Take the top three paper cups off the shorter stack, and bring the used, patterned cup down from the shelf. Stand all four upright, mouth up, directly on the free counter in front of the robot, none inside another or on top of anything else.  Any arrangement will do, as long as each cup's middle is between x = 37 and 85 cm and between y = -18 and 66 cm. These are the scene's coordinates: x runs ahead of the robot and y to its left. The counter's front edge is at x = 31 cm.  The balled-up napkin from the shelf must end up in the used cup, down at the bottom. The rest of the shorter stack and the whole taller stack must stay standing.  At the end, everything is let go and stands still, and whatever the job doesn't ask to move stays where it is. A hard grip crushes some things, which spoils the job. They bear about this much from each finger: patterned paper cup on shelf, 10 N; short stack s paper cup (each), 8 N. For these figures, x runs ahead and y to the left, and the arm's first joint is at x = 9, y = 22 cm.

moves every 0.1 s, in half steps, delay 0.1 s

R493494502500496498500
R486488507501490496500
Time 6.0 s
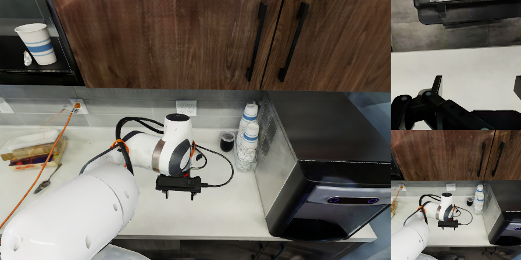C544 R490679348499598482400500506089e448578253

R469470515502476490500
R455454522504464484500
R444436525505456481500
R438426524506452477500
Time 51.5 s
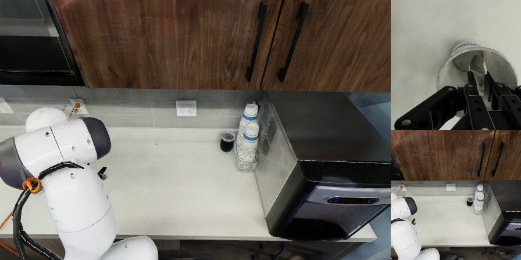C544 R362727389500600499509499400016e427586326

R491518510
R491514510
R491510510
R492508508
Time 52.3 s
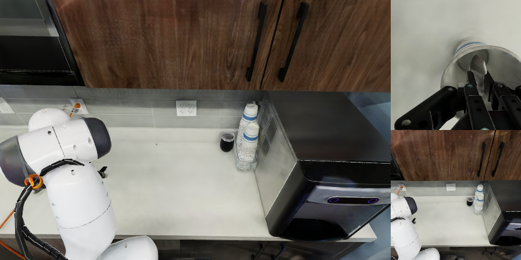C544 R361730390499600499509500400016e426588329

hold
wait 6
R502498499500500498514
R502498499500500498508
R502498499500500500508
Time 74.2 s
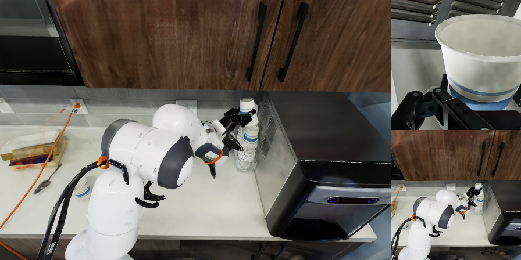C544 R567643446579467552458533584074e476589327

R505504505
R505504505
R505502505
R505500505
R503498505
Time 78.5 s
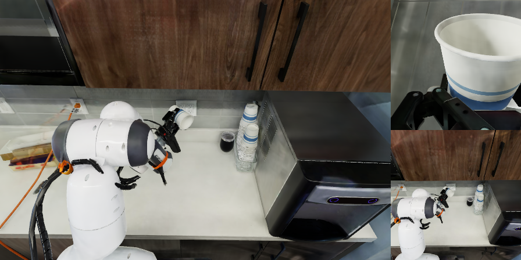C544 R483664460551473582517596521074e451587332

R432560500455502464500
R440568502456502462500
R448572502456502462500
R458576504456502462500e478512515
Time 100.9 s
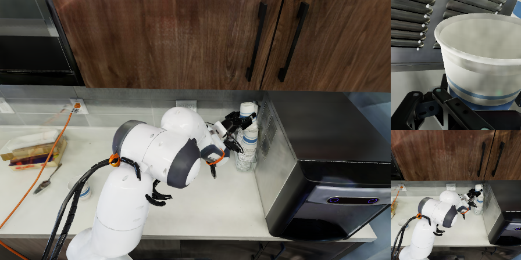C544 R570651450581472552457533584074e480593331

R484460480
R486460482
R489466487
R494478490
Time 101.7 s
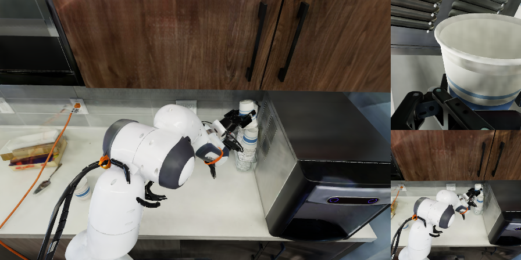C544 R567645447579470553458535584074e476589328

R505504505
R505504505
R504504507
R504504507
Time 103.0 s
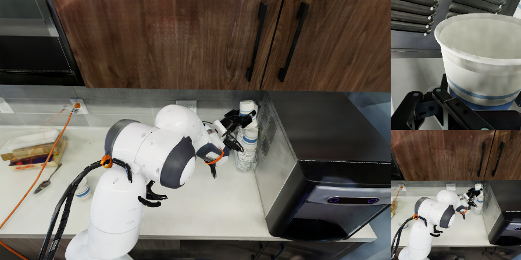C544 R568646448579470553457534584074e477590329

hold
R488502499497500497500
R478506499491500494500
R448512495481500485500
R421518493471502476500
R429514489474502479500
R419512484470502478500
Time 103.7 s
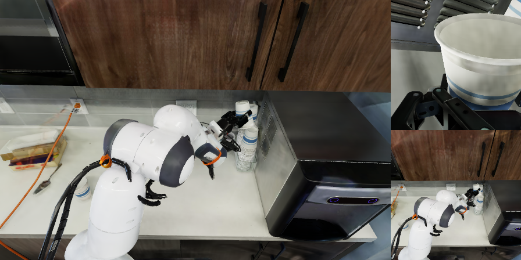C544 R562648449577469555459542581074e476590329

R415508479465502475500
R424502475469502476500
R416500473467502475500e452468476
R408502471464502472500e449466473
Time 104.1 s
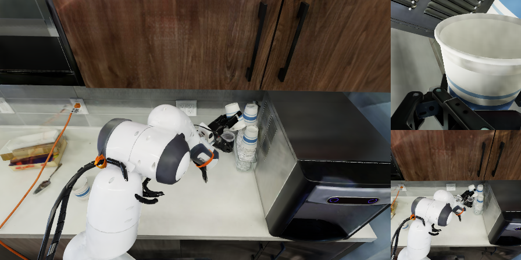C544 R552652450574469560464557574074e473589330

R418498472469502476500
R415500471467502473500
R413502468465504473500
R426502467469504476500
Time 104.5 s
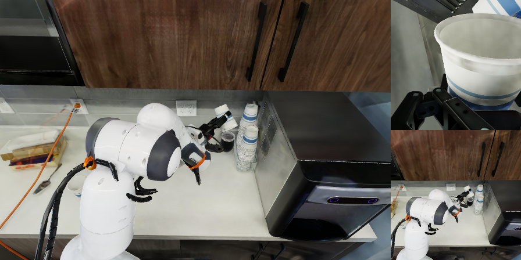C544 R540654450570470565471571564074e468587329

R419504468467504473500
R415506469464504470500
R429502470469504476500
R423506471467502473500
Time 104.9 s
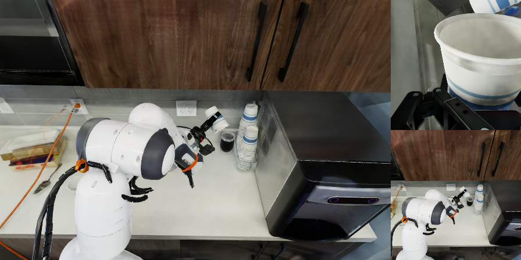C544 R529657449566472569481583552074e464585327

R419510470464504470500
R437506472471504476500
R433512471467504473500
R431516473464504470500
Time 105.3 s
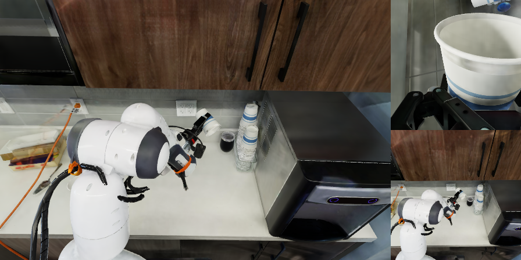C544 R518660448563474574492592539074e461584326

R427526472459504467500
R422532473455504466500
R430536474455504466500
R436540474453504466500
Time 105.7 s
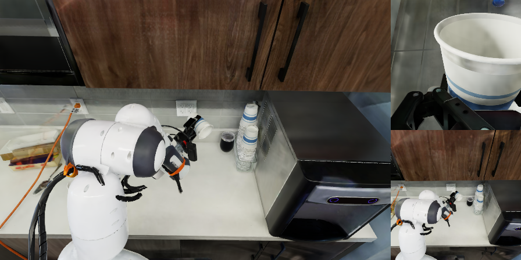C544 R508665448559479578507597521074e459583326

R446544476453506466500e473488485
R452548476453506466500e472490489
R460554480453506466500
R466560481453506466500
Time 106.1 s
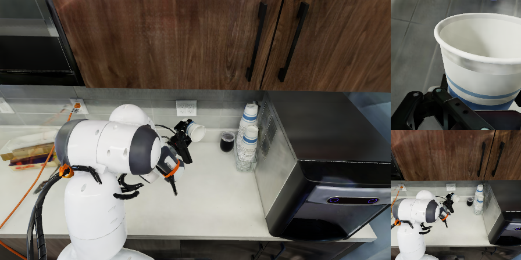C544 R499673447555486582525597500074e456583326

R478568482453506466500
R483574485451506465500
R487580486451506465500
R488580491453506466500
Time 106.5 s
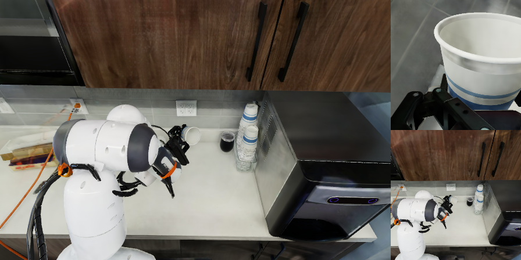C544 R495682446554494584542588479074e455584328

R487580495453506466500
R486580499453506466500
R485580501453506466500
R487578503453504466500
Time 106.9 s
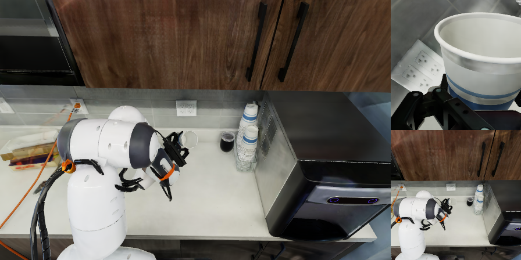C544 R492694445554503584556573461074e454587332

R487580503453504466500
R487580503453504466500
R487580503453506466500
R485580502453506466500
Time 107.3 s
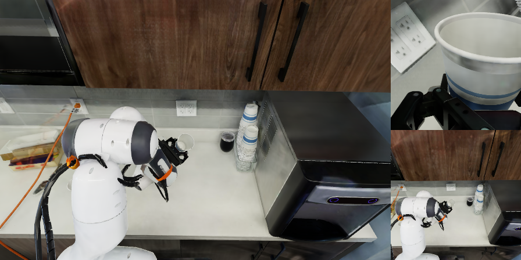C544 R490705445556512582567551447074e453591337

R485580502453504466500
R485580502452504468500
R487582503454504468500
R487582503456504469500
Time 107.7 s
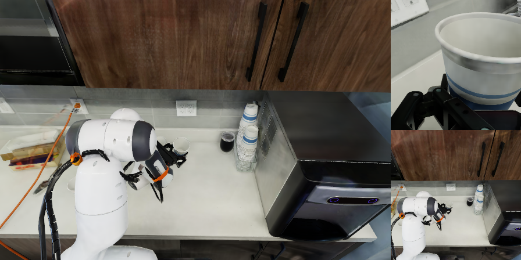C544 R487716446559519578574526438074e450596343

R489582501463504474500
R491580502470504480500
R496562501478504488500
R500552500485504494500
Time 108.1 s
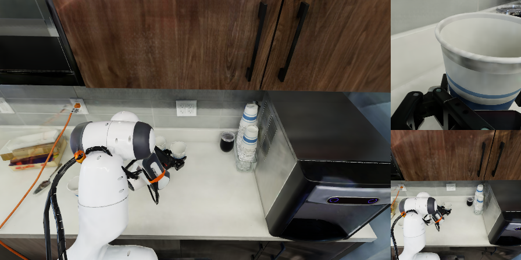C544 R485727446562524575576505435074e448602349

R502544500490506498500
R502538499492506498500e485526519
R500534498494506499500
R499530498494504499500
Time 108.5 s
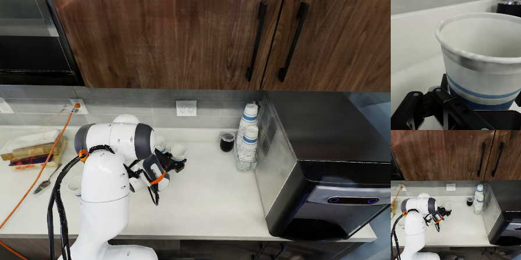C544 R485733446563525574576501435074e447607352

R497526497
R499524496
R499522496
R499520496
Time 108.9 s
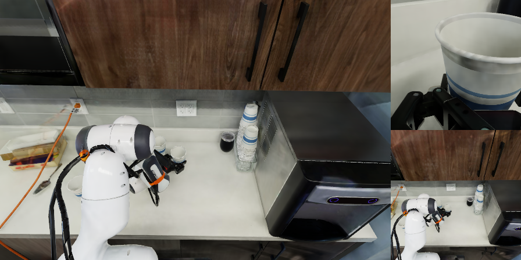C544 R485737446563525574576500435074e446610354

R499514496
R500512494
R498510491
R498508491
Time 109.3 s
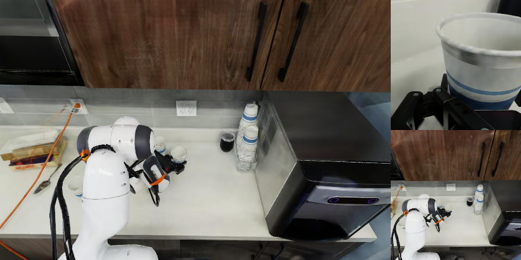C544 R485738447563525574576500435074e446611355

R498506493
R498502493
R498502493
R499500496
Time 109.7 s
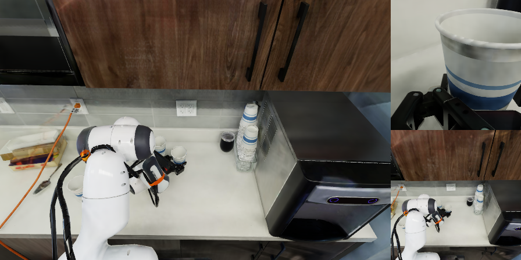C544 R485739446564526573575500434074e446611355

hold
hold
hold
hold
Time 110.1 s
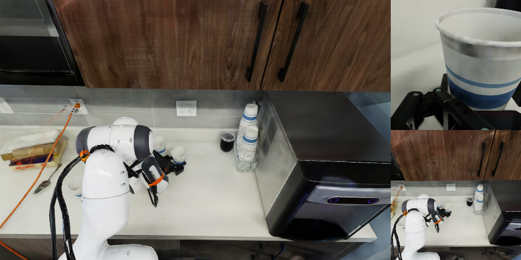C544 R485739446564526572575500434074e445611355

hold
hold
R500500500500500500516
R500500500500500500516
R500500500500500500514
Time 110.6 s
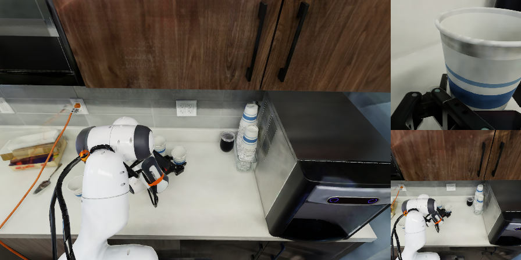C544 R485739446564526572575500434081e445611355

hold
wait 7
R492496490
R482492481
R465482460
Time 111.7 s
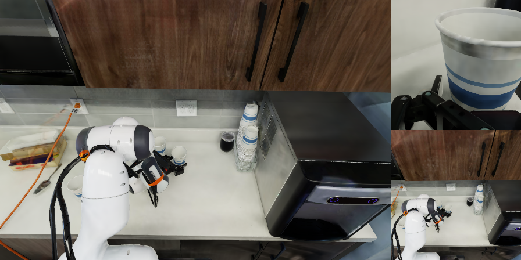C544 R485739446564526572575500434090e445611355

R447472439
R447464438
R444452428
R445444423
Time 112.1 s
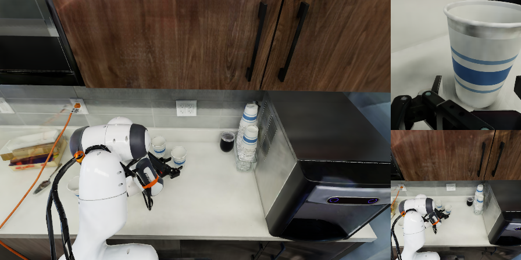C544 R478739440564527572575499434090e442609353

R452444426
R466436428511500505500
R482430432520502509500
R516422444533504516500
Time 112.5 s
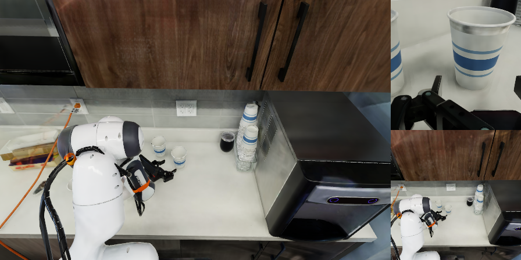C544 R471735432564527572575500434090e439603349

R542416455542504521500
R562414466548504524500
R574414475551502527500
R580416478552502529500
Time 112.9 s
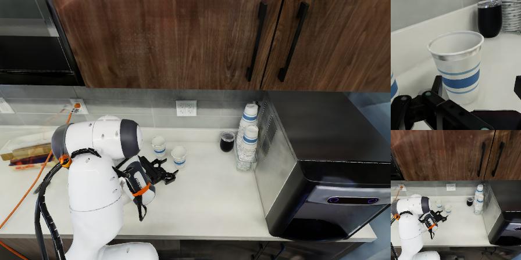C544 R477726427565520574571519432090e441598344

R579416480554502530500
R575416479554500530500
R573416481554500530500
R570418482554500532500
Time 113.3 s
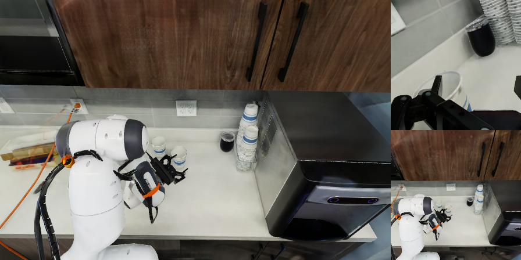C544 R490716425566509575565544438090e446594341

R570420484554500532500
R571422489554498530500
R570426491554498530500
R572430493554500530500
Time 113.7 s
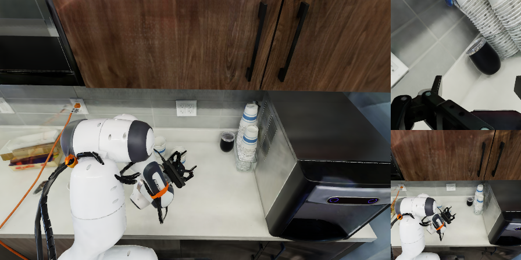C544 R502707424567500574555567450090e451592339

R571434495554500530500
R570436501554500530484
R570438507555498528484
R571442513555498528487
